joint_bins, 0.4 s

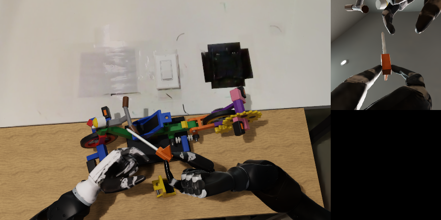R joints -32 -30 31 -20 -129 9 -48, 345 -14 288, 65 68 33, -76 58 28, 14, tips 14 92 167, 13 125 187, 6 91 124, -8 97 116, -31 110 118. L joints -29 42 -48 -23 -52 -7 8, 335 37 255, -29 -86 41, 95 -32 2, 30, tips -12 95 163, -12 148 170, -3 110 116, 11 112 111, 35 114 109. Camera 139 15 1118, 35 -4 -94, -12 -99 0

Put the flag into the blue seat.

130 132 120 128 127 121 123 0 128 128 128 128 128 128 128 128 128 128 128 128 128 128 128 144 107 139 131 92 131 123 99 128 128 128 128 128 128 128 128 128 128 128 128 128 128 128
